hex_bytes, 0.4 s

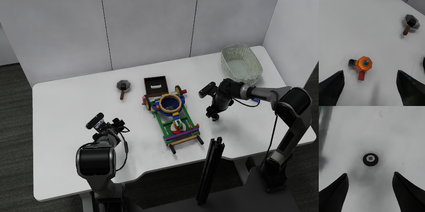R 245 1126 786, 2 97 25, 76 -18 63, 62. L -204 1133 698, -16 72 67, 78 -33 53, 72. Camera 1231, 0 81 58, 100 0 0

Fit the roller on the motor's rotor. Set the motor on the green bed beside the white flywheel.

7D97DE8CB80580B80A6047917B584787A83E92142E
